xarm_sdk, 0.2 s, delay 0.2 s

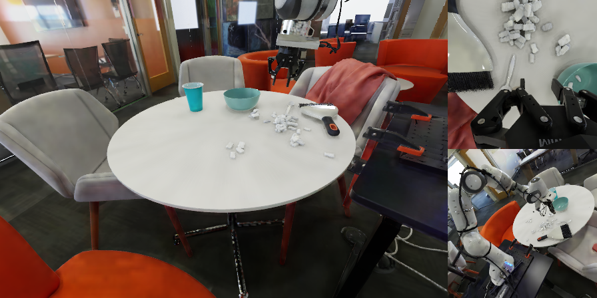R 580 -134 125, 12 6 -99, 81 57 13, 51. Camera 175 616 347, 60 -59 -54, -73 -68 -6
arm.set_servo_cartesian([580.0, -133.5, 125.2, 172.4, 0.8, 124.9])
arm.set_gripper_position(498)

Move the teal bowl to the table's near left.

arm.set_servo_cartesian([650.3, -139.6, 120.1, 170.2, 0.2, 123.9])
arm.set_gripper_position(499)
